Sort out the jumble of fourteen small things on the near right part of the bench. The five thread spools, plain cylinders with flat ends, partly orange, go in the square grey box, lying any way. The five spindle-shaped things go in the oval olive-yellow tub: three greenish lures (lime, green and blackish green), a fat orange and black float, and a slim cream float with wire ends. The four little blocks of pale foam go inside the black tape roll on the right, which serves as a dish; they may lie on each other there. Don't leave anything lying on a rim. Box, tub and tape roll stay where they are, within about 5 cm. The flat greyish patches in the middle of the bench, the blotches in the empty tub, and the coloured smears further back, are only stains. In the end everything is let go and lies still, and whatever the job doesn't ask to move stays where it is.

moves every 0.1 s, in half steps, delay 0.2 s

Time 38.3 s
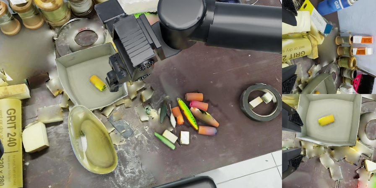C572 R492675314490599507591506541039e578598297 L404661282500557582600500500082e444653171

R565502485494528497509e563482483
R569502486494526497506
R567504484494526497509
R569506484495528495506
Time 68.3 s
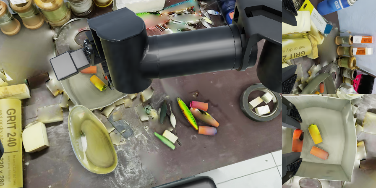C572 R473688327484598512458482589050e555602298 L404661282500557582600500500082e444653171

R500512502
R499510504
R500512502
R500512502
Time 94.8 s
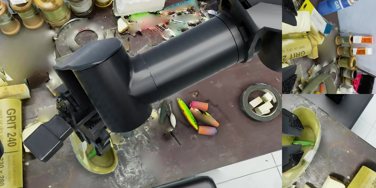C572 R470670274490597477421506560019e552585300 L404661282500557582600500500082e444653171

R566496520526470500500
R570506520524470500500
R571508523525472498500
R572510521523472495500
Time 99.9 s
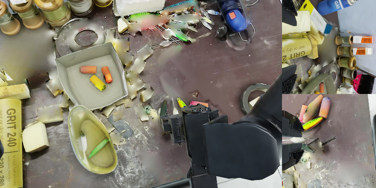C572 R521680291495594533401500484013e574558296 L404661282500557582600500500082e444653171

R463462490493508503490
R438452495490514513490
R432456492483520518490
R428462491481524519490
R425466489479524517490
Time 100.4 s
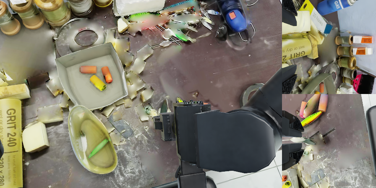C572 R513673289493596525400494494013e577559296 L404661282500557582600500500082e444653171

R425470489480526515490
R423472491480526515490e500550512
R425476489478526515490e494554513
R425478487476528515490
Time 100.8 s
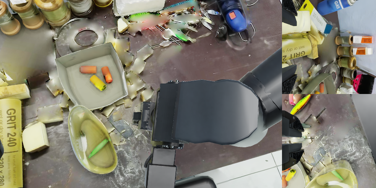C572 R498667285486598510403484517013e579567298 L404661282500557582600500500082e444653171

R425478491476528513490
R421480488476526513490
R423482489476526511490
R423484489475526508490
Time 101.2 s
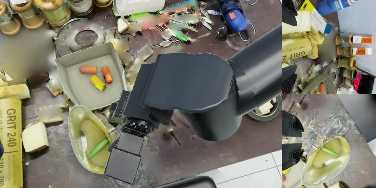C572 R484664282479598496409482538013e574576300 L404661282500557582600500500082e444653171

R423486489475526508490
R423488489475526508490e457558504
R431508490479520505490e454558499
R439526489484516502490
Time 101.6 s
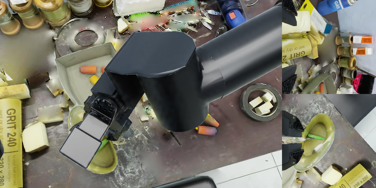C572 R469662279473595483418486556013e566585301 L404661282500557582600500500082e444653171

R466546495492508501490
R488552500
R502550500
R502540498
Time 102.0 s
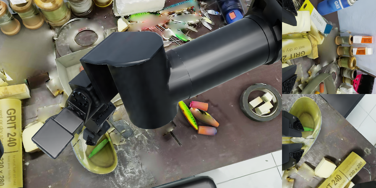C572 R463668278471593480421488560013e561592300 L404661282500557582600500500082e444653171

R500534500
R500530500
R500524500
R498518498
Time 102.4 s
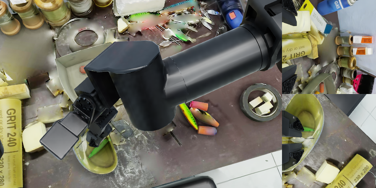C572 R463675278471594480421489560013e561595300 L404661282500557582600500500082e444653171

R498514500e499518496
R500514500
R500514498
R500512502
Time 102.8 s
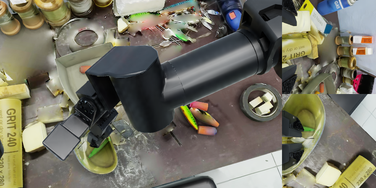C572 R463678278471594480421489560013e561598299 L404661282500557582600500500082e444653171

R500514502
R500512502
R500506500
hold
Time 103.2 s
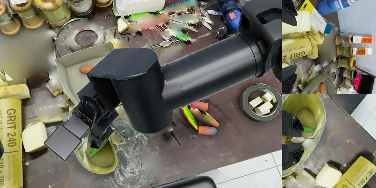C572 R463680278471594480421489560013e561599299 L404661282500557582600500500082e444653171

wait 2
R498502500500502500514
R500502500500502500508
R500500500500500500506
hold
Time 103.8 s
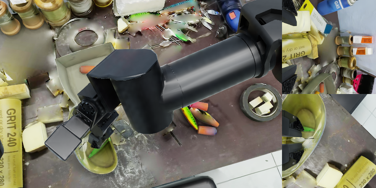C572 R463681278471594480421489561019e561599299 L404661282500557582600500500082e444653171

hold
hold
R504468503502498498500
R509438505505494497500
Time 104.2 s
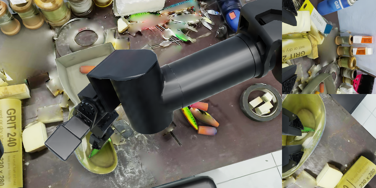C572 R463680278471594480421489561020e561598299 L404661282500557582600500500082e444653171

R526432518508490497500
R547446527511486494500
R560476531511486492500
R562496529511486492500
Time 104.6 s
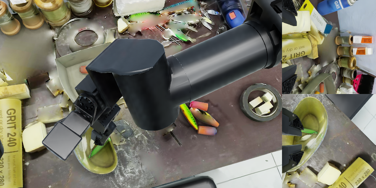C572 R469669281476595482417489555020e564591300 L404661282500557582600500500082e444653171

R569508528509486491500
R567508528509484491500e549488495
R566510530509486491505e548492493
R565514526509486491505
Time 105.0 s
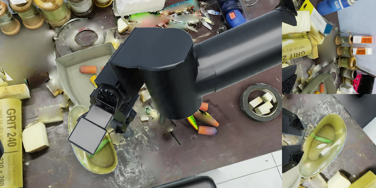C572 R481669288483598488411490544020e573585300 L404661282500557582600500500082e444653171

R565514528510486489506
R567514526508486489500
R567516528508486489500
R567518528508486489500
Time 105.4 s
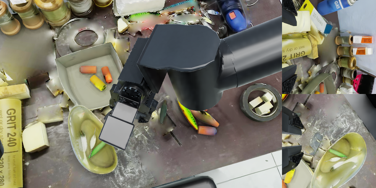C572 R494671293490599493406493534025e581582299 L404661282500557582600500500082e444653171

R561520525507488491500e536504489
R551520522505490493500e532510489
R541518512501492492500
R532516513501494494500
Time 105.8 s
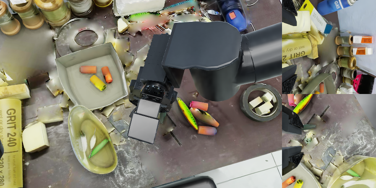C572 R505675299496600498403497525026e588581297 L404661282500557582600500500082e444653171

R526514514
R523512511502500498500
R519510509
R514506504500498498500
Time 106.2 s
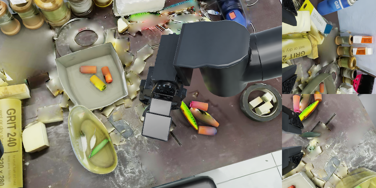C572 R511678301499600500402499522026e591581295 L404661282500557582600500500082e444653171

R510506503
R509506505
R511508506
R511508506
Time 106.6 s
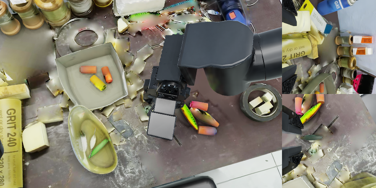C572 R513679302500600500402500521026e593582295 L404661282500557582600500500082e444653171

R509508505
R508506503
R504504503
hold
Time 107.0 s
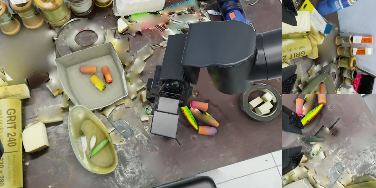C572 R514680302500600500402500521026e593582295 L404661282500557582600500500082e444653171

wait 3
R499518482
R493534463
R496550461
R498554475
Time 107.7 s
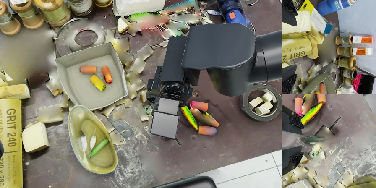C572 R514683300500600500402500522026e593584295 L404661282500557582600500500082e444653171

R501548490
R503540496
R502528500
R502522500
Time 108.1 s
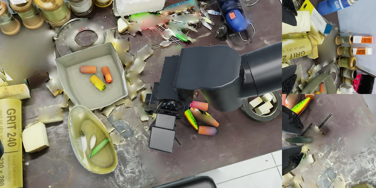C572 R514693297500600499402500521026e590588296 L404661282500557582600500500082e444653171

R500512500500500500480
R500504500500498500480e502512498
R500502500500498500485e504510499
R500500500
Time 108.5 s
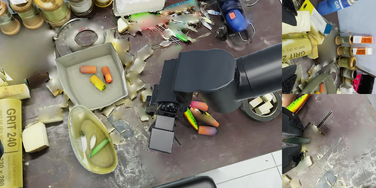C572 R514694297500600499402500521016e589589296 L404661282500557582600500500082e444653171

R500500500
hold
R500500500500500500514
R500480500500500500490
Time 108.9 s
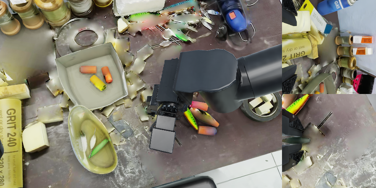C572 R514694297500600500402500520016e590590295 L404661282500557582600500500082e444653171

R500460500500500500488
R496430501502500500488
R496416501502500500491
R493444503502500502491
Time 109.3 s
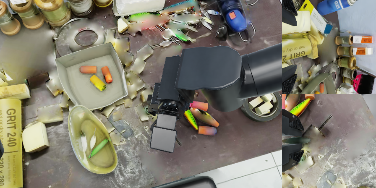C572 R515688297501600499402501521016e592588295 L404661282500557582600500500082e444653171

R495478505502500502491e509500495
hold
hold
hold
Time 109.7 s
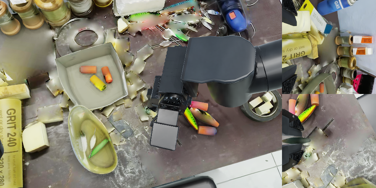C572 R514681297500600500402500521016e593585295 L404661282500557582600500500082e444653171

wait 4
R483484489498502500490
R466468481496504501490
R447462474492510503490
R443466473488518502490
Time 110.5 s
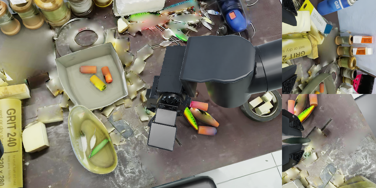C572 R511678295500600498402501522016e591585295 L404661282500557582600500500082e444653171

R441472473488520502490
R441476475488522502490
R439478473486522500490e450528511
R439480473484522500490e448532510
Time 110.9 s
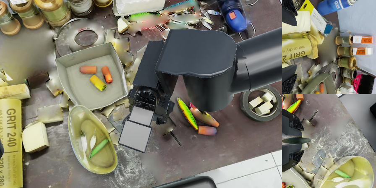C572 R500672289498599488407503535016e583586298 L404661282500557582600500500082e444653171

R438484469484522502490
R438484471486522500490
R438486471484522498490
R435488472484522498490
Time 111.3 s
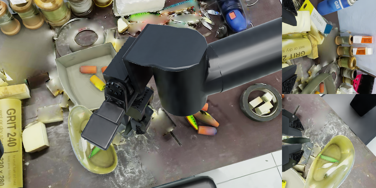C572 R488668282497597477413508549016e572591300 L404661282500557582600500500082e444653171

R437490473484522498490
R438490471484520498490
R438498471486520496490
R438504471486518496490
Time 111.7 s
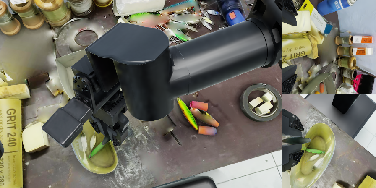C572 R475666275495594466422518561016e558596299 L404661282500557582600500500082e444653171

R457530479490512499490
R475554492496506499490
R492564497
R499558496e496540487
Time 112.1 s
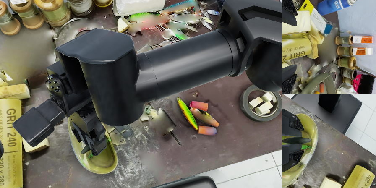C572 R467673271493592461427521565016e551602297 L404661282500557582600500500082e444653171

R502546498e501534490
R503538492
R500532498
R500528500
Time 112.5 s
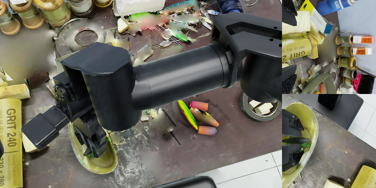C572 R467680271493592461427522565016e550607296 L404661282500557582600500500082e444653171

R500522500
R500516500
R500514500
R500514500
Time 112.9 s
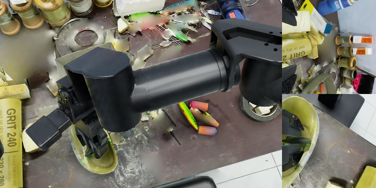C572 R467684271493592461427522565016e550609295 L404661282500557582600500500082e444653171

R500516500
R500516500
R500514498
R500508498
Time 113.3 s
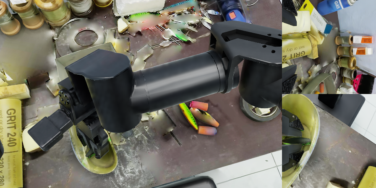C572 R467687271493592461427522565016e550610295 L404661282500557582600500500082e444653171

R500504500
R498504500
hold
hold
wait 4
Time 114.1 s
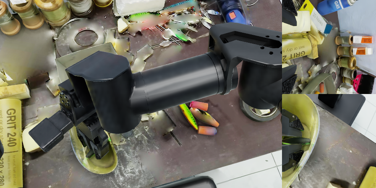C572 R467688271493592461427522565016e550611294 L404661282500557582600500500082e444653171

hold
hold
R500500500500500500514
R500500500500500500508
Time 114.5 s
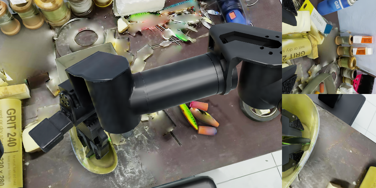C572 R467688271493592461427522565016e550611294 L404661282500557582600500500082e444653171

R500500500500500500506
hold
hold
hold
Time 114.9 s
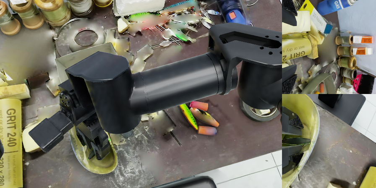C572 R467688271493592461427522565023e550611294 L404661282500557582600500500082e444653171

R500466500
R500432500
R505408507501512494500
R516406515502526486500
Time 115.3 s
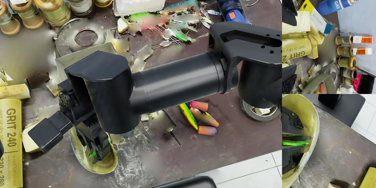C572 R468680271494592461429524566023e549607295 L404661282500557582600500500082e444653171

R524426518503532482500
R528448518503532482500
R538470520501532482500
R541480522501532482500
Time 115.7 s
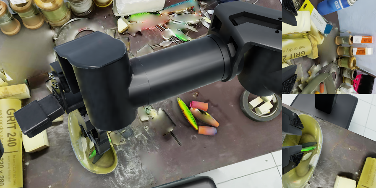C572 R473668274498593463446530579023e548601297 L404661282500557582600500500082e444653171

R547492525503534482500
R547498525503534480500
R550496542507540479500e504396513
R558496547509546477500e507404509
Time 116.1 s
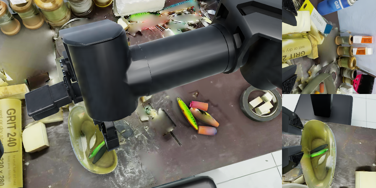C572 R480667276502593462466536587023e548594299 L404661282500557582600500500082e444653171

R561498550510548475500e509420505
R561498550510548475500e510440501
R559502549510546475500
R554506546509542479500
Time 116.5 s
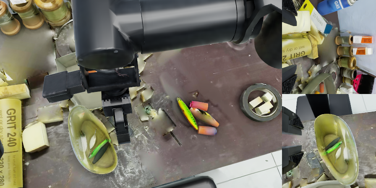C572 R491667281506593465496535593023e549581300 L404661282500557582600500500082e444653171

R551508538509538481505e512446498
R551510538509536481505e507436495
R557510541511534479500
R555512536511534479500
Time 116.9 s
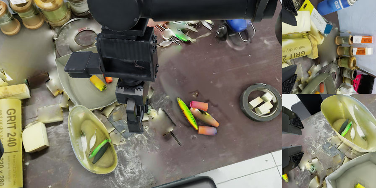C572 R500669288509594467526530592026e551573300 L404661282500557582600500500082e444653171

R554512534511536479500
R554514534509536479500
R556516535509534481500
R554516532511534481500
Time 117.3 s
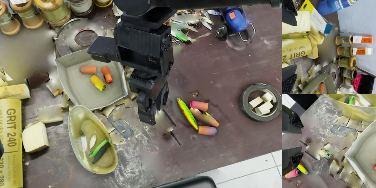C572 R510671293514594469552519583027e553565298 L404661282500557582600500500082e444653171

R552516530511534481500
R551518526511530483500
R536514517508520489500e520500503
R529510512503512492500e523510505
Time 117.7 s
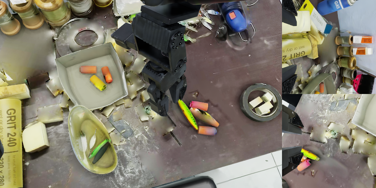C572 R519675299519594472572506569027e554562298 L404661282500557582600500500082e444653171

R521512507501510496500
R517512509502508498500
R517510509502508498500
R514506504
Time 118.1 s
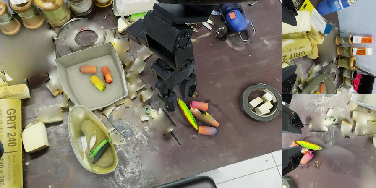C572 R524677302521594473577501564027e557562298 L404661282500557582600500500082e444653171

R512506502
R510506501
R508506501498502500500
R508506501
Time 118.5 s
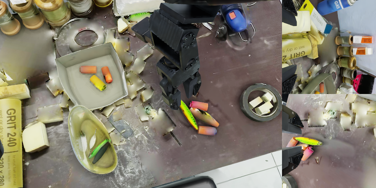C572 R527678303521594474578500562027e559563299 L404661282500557582600500500082e444653171

R510508503
R506504501
hold
Re510506501
